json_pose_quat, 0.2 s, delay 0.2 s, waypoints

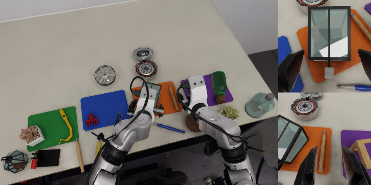R 370 -165 91, 86 7 -50, 8 -100 -1, 39. L 368 -36 63, 69 -32 -64, -43 -90 -1, 82. Camera 68 60 712, 47 -10 -88, -20 -98 0
{"right": {"position": [0.370, -0.165, 0.091], "rotation": [0.024, -0.866, -0.030, -0.499], "gripper": 0.039}, "left": {"position": [0.368, -0.036, 0.063], "rotation": [0.088, 0.884, -0.199, 0.413], "gripper": 0.082}}

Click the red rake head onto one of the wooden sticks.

{"right": {"position": [0.368, -0.146, 0.047], "rotation": [0.000, -0.905, 0.000, -0.425], "gripper": 0.050}, "left": {"position": [0.347, 0.009, 0.083], "rotation": [0.079, 0.891, -0.150, 0.422], "gripper": 0.073}}
